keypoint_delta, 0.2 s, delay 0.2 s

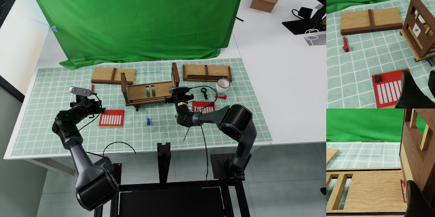R 74 813 556, -13 33 93, 99 0 14, 14. L -292 713 420, 15 66 73, 98 0 -20, 25. Camera 951, 1 88 48, 100 -1 0

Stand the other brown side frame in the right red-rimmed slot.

R499510500515502501487502497 L500500500504500499496500501
